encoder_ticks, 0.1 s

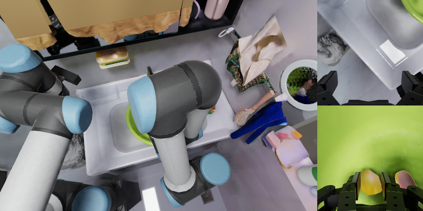R joints -169 -61 157 -215 -94 5, 346 -43 114, 50 3 -87, 9 -100 1, 28. L joints -204 -117 116 -89 -89 17, 331 238 429, 0 2 -100, -65 -76 -1, 85. Camera -4 -8 1011, 42 -11 -90, -26 -97 0
125,1349,3833,-400,983,2102,28,-272,722,3368,1035,1036,2240,85

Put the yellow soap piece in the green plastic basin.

110,1379,3848,-422,999,2095,0,-272,722,3368,1035,1036,2240,85
